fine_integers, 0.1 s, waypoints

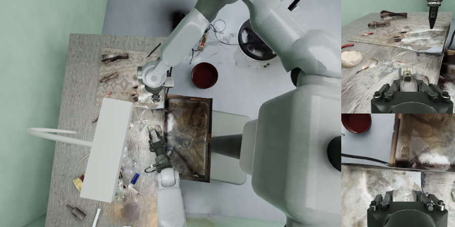R 466 -185 172, 5 2 -100, -22 98 1, 43. L 455 1 111, 47 -71 -52, -86 -51 -8, 31. Camera 349 35 1105, 3 -15 -99, -98 -18 0
46591,-18517,17222,-3432,30739,165,4325,45462,89,11110,20769,-12462,12231,3075

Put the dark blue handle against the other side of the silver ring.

46562,-18509,17145,-3405,30749,171,4452,45119,394,11483,20829,-12360,12272,7044
